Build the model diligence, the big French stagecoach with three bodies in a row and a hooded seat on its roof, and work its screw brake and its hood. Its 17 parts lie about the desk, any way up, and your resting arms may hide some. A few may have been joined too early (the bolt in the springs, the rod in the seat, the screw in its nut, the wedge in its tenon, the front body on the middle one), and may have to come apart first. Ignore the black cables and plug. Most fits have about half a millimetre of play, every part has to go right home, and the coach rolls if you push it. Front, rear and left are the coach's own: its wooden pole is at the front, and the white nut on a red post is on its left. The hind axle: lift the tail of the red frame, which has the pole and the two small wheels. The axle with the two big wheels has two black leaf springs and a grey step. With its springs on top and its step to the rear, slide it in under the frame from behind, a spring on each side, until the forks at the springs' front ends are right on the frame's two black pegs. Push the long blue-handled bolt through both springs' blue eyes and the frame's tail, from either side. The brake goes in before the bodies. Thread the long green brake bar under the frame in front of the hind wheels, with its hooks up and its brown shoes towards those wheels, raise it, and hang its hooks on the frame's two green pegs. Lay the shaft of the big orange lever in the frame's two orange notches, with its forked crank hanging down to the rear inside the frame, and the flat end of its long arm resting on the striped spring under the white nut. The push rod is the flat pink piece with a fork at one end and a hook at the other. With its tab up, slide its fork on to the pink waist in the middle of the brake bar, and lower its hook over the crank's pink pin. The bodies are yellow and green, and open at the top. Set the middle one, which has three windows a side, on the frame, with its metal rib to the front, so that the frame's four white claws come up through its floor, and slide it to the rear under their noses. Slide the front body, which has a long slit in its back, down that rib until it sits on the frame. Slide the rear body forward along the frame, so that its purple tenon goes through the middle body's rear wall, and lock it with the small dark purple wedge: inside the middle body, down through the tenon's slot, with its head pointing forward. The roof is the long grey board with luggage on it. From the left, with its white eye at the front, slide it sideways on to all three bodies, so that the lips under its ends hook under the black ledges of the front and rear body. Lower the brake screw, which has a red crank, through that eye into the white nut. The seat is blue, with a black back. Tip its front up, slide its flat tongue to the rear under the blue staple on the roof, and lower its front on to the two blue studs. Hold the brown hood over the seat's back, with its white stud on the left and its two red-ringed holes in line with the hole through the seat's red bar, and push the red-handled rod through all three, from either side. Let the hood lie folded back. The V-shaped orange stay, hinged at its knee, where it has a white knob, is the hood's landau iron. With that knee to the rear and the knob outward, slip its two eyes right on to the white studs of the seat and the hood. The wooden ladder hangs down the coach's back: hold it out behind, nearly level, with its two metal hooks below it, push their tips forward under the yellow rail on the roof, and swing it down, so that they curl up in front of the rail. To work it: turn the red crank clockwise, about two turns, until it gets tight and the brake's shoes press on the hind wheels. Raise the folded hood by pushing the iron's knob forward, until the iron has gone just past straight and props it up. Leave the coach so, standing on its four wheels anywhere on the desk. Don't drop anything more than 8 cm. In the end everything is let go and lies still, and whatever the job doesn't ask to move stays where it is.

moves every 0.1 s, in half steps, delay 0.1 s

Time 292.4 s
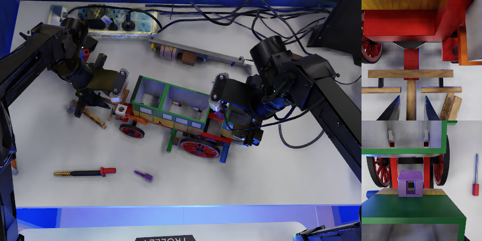C567 R546683325476597508530499595070 L472708347547587486471501404027

R491516499
R491516499
R489514499
R489512499
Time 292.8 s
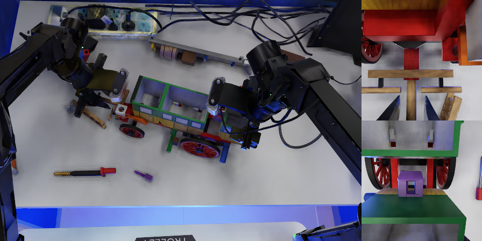C567 R545686325476597508529499596070 L472708347547587486471501404027

R491514499
R491512499
R493504498
R493500498
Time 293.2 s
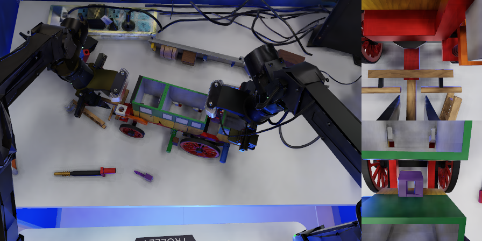C567 R545688325475597508528499596070 L472708347547587486471501404027

R493498498
R493498498
R495498497
R495498497
R495498497
R496498499
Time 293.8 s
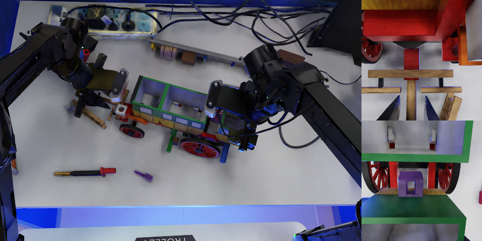C567 R544688325475596508528499596070 L472708347547587486471501404027

hold
hold
hold
L500500500500500500473
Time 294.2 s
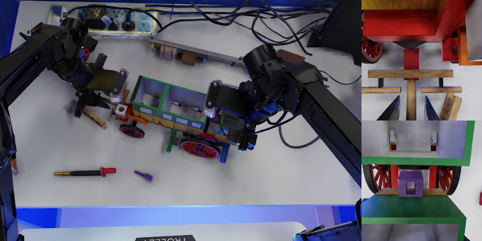C567 R544688325474596508528500596070 L472708347547587486471501404027

L500500500500500500473
L500500500500500500487
L500500500500500500491
L500500500499500498491
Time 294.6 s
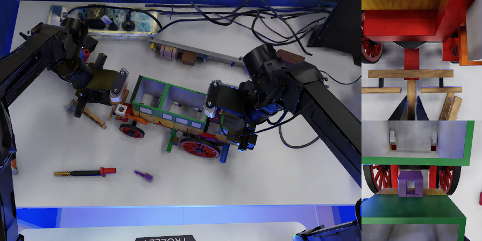C567 R544688325474596508528500596070 L472708347548587486471501404010

L500500500499500498491
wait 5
R499502498
R497504499
R494506502
R490506503
R490504503
R489502506
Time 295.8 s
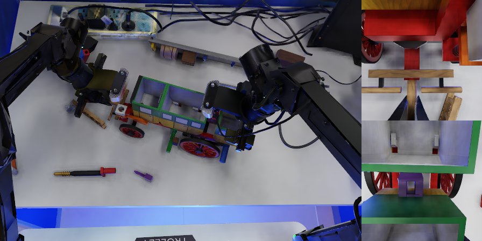C567 R543689325474596507527500596070 L472708347548587486471501404010

R490500507
R488500508
R487500506
R485500505
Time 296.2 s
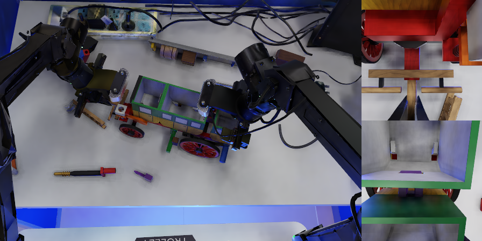C567 R540689326474596507528500596070 L472708347548587486471501404010

R485500505
R485500505
R485500505
R490500503
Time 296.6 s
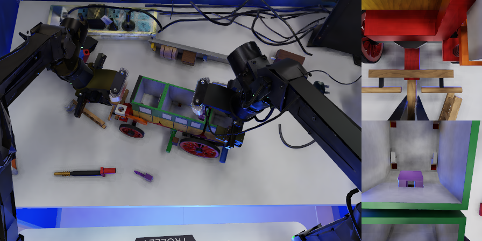C567 R537689327474596507528500596070 L472708347548587486471501404010

R492500502501500502490
R490500503501500504490
R490500503
R490500503
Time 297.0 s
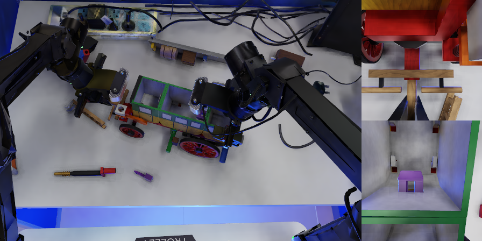C567 R537689327474596508528500596070 L472708347548587486471501404010

R490500503502500508490
R490500503504500511490
R496500501501500504490
R502500499499498496490
